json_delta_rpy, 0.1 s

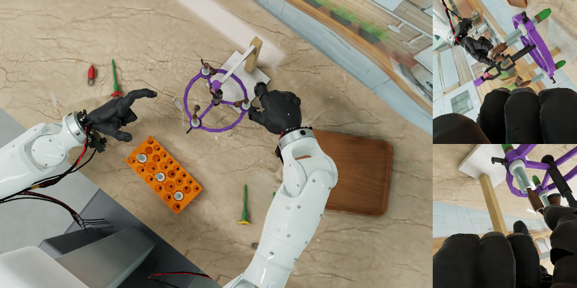R 586 -69 200, -24 67 -70, -94 -34 0, 28, tips -30 -116 187, -11 -156 200, -24 -119 109, -11 -114 98, 0 -120 88. L 385 107 205, 18 -98 0, 98 18 -10, 91, tips -92 97 192, -78 211 189, -32 128 106, -16 126 95, -5 130 83. Camera 352 -123 1292, 9 6 -99, 61 -79 0

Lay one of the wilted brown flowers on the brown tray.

{"right": {"position": {"x": 0.2, "y": 1.1, "z": -0.5}, "grip": 0.29}}
